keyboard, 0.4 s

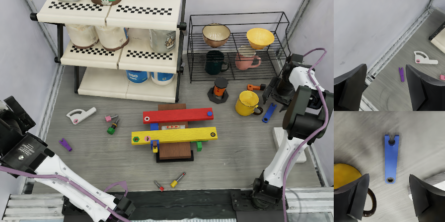R 453 893 587, 14 97 21, 82 0 -57, 66. L -460 600 344, -63 33 71, 75 0 66, 64. Camera 953, -1 85 53, 100 1 0

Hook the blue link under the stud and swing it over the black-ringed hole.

R> d5 f20 w3 x11
